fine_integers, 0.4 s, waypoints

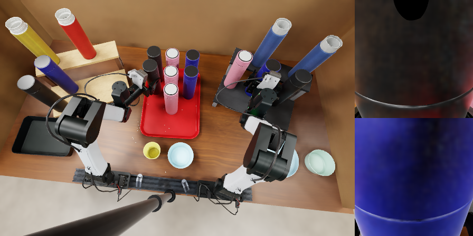R 493 -395 211, 95 -31 -8, -31 -95 -1, 92. L 469 105 165, 82 -57 -5, -57 -82 -1, 64. Camera 16 -48 866, 34 2 -94, 10 -99 2
49264,-39536,21119,21397,-3412,19790,9221,46917,10472,16502,19270,-6126,18438,6380

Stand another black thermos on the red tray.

49369,-39347,20912,21538,-3193,19847,9298,46618,10496,14153,19713,-5991,17863,2242
